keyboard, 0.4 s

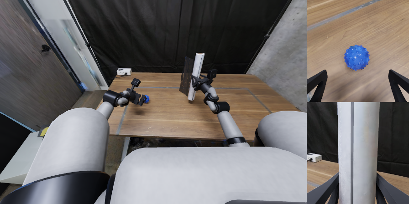R 270 339 559, -35 -17 92, 94 0 35, 45. L -93 452 488, 43 61 67, 84 0 -54, 89. Base. Camera 555, 0 72 69, 100 0 0

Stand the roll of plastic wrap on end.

R> d15 f20 i8 e1 j4 x7
